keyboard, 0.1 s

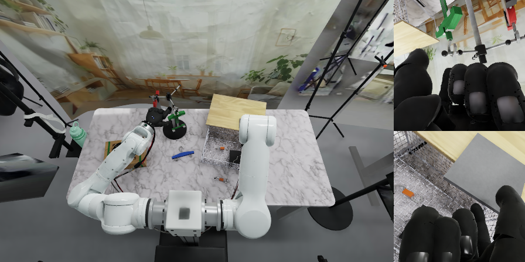R 302 1077 622, 33 27 90, 17 -96 22, 29, tips 0 -124 194, 17 -152 190, 11 -119 113, 15 -111 103, 21 -115 96. L -159 906 639, 46 81 37, 5 -44 90, 37, tips -33 134 201, -25 169 202, -11 118 119, -7 115 105, 2 117 92. Camera 1289, -1 85 52, 100 1 0

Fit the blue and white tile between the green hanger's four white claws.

R> f4 e1 x1 L> z2
